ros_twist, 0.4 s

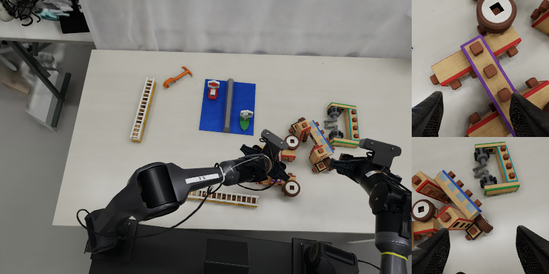R 248 -351 230, 63 -11 -77, -17 -99 0, 61. L 273 -146 96, 42 -33 -85, -54 -84 6, 62. Camera -38 35 950, 39 3 -92, 11 -99 2

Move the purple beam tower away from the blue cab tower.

right_twist: {linear: {x: 0.000, y: 0.000, z: 0.000}, angular: {x: 0.00, y: 0.00, z: 0.00}}
right_gripper: {position: 0.063}
left_twist: {linear: {x: 0.035, y: 0.035, z: -0.002}, angular: {x: 0.01, y: -0.07, z: -0.68}}
left_gripper: {position: 0.063}
